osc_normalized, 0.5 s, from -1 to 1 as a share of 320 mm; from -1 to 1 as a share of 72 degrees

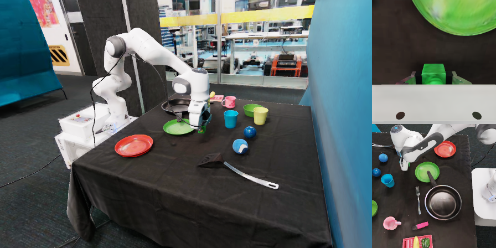R 651 -104 66, 0 0 -100, -6 100 0, 30. Camera 1001 -917 548, -42 78 -46, 90 44 -7

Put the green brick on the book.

[-0.001, 0.002, 0.045, 0.000, 0.000, 0.000, 1.00]
